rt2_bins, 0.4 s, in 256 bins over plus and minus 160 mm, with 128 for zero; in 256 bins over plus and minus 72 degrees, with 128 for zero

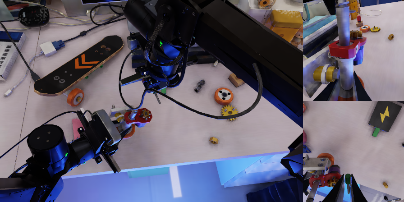R 360 -21 158, 10 15 -98, 32 -94 -11, 8. L 311 57 79, 51 -82 -25, -86 -47 -22, 18. Camera 77 17 605, 49 -5 -87, -11 -99 0

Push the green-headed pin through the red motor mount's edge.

0 135 129 125 131 128 123 255 128 106 125 126 128 125 255
